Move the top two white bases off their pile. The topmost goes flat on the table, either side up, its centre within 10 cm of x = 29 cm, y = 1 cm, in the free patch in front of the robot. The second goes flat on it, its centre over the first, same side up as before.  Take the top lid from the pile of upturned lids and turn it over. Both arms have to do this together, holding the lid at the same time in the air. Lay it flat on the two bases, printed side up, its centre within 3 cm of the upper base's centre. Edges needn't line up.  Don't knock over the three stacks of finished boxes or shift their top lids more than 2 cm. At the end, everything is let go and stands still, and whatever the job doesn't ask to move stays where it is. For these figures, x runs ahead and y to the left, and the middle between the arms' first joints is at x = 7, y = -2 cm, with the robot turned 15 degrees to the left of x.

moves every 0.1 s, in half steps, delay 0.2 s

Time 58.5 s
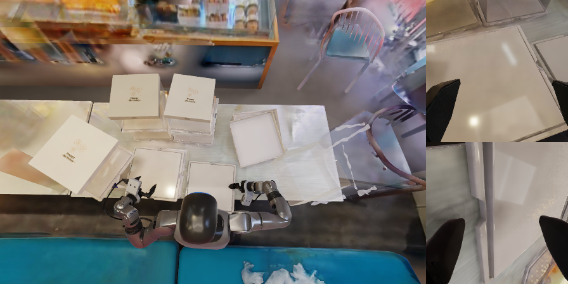C570 R532780286436577506424436507067e574719250 L428738290535557575591496460082e427737228

R488434502497504492507
R456428502496504486511
R430430506497504482508
R410430507495504482505
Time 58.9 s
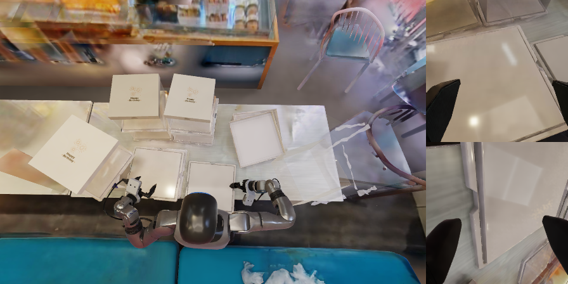C570 R531770286441581505419441507077e575714251 L428738290535557575591496460082e427737228

R407438499491504479500
R442466492488506486500
R480492485487506492500
R511510490489508495500
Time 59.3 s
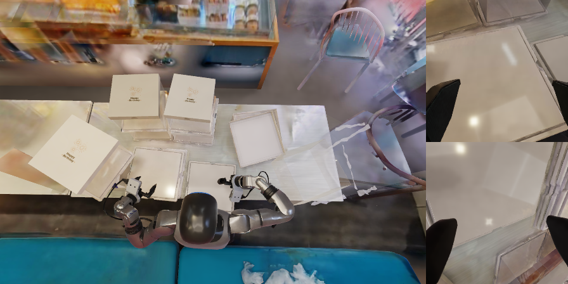C570 R514757289449586506414448504081e574713257 L428738290535557575591496460082e427737228

R508506499496506499500
R508504499496504499500
R508504501
R508504501
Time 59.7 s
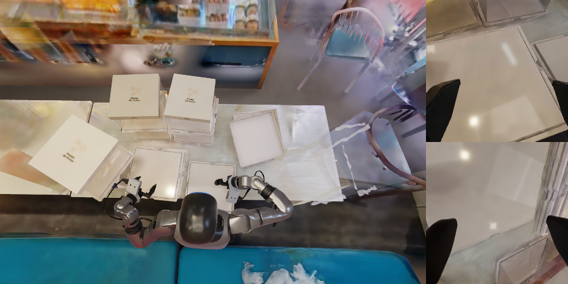C570 R515758287451587504413450507081e574714258 L428738290535557575591496460082e427737228

R508504503
R508504503
R507502503
R507502503
R506502501
R506504501
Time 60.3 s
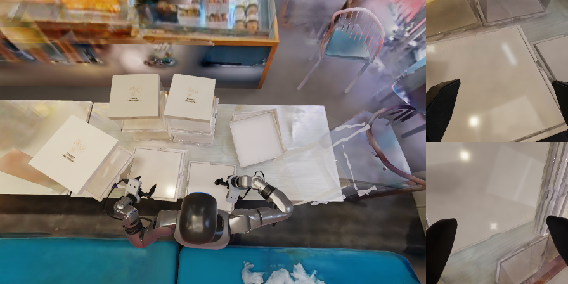C570 R515758288451587504413451507081e574714258 L428738290535557575591496460082e427737228

R506504501
R506504501
R506504501
R506504501
R506502501
R506502501
R506502501
R506502501
R506502501
R506502501
R506502501
R504502501
hold
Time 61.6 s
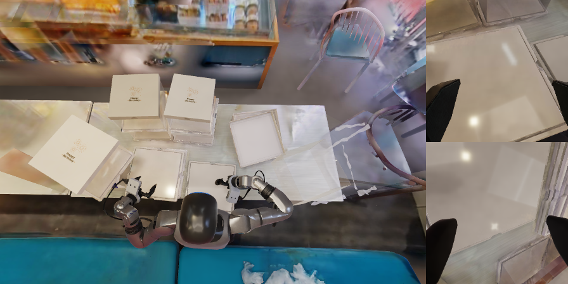C570 R515758287451587503413451508081e574714258 L428738290535557575591496460082e427737228

hold
hold
R501500506e500502500
R498502514504504501500e499508504
R492504525505506503500e495520511
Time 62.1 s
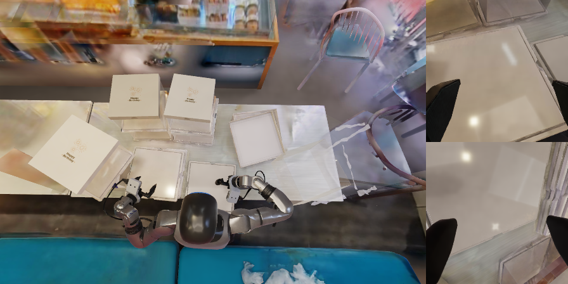C570 R516758288451587503413451509081e574714258 L428738290535557575591496460082e427737228

R485508537507508505500e490532518
R481512551509510505500e483542525
R478518558507510505500e476548530
R471520563507512505500e469552537
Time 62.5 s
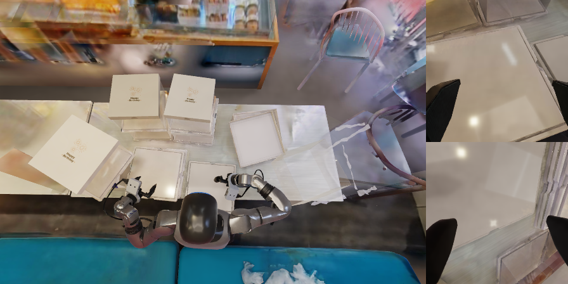C570 R513759293448585508416447511081e572719261 L428738290535557575591496460082e427737228

R463524564505512503500e459554540
R455528563502512502500e452554543
R446530560500510502500e440552545
R437530554498508500500e432548544
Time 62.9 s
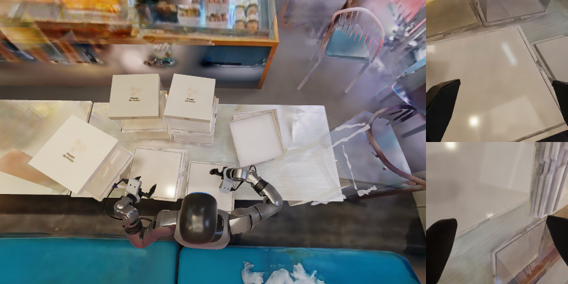C570 R505762303444582513419443515081e565728267 L428738290535557575591496460082e427737228

R426530545e424542545
R418528534497502494500e415534543
R412528523497498490500e411526539
R409524511496496488500e408518534
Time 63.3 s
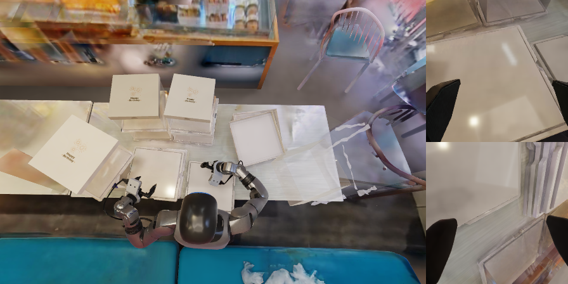C570 R492767311443581513421442519081e552736275 L428738290535557575591496460082e427737228

R407522499496492486500e407510528
R409518489498490486500e410504521
R412514480500488484500e413498515
R422510475502488484500e419494510
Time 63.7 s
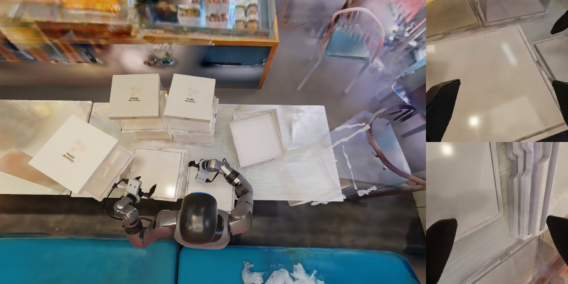C570 R475771311447584507418446518081e537739280 L428738290535557575591496460082e427737228

R427504472504486483500e426490505
R439502472504486485500e436488501
R450500475506488487500e447488500
R461498479506490489500e459490498
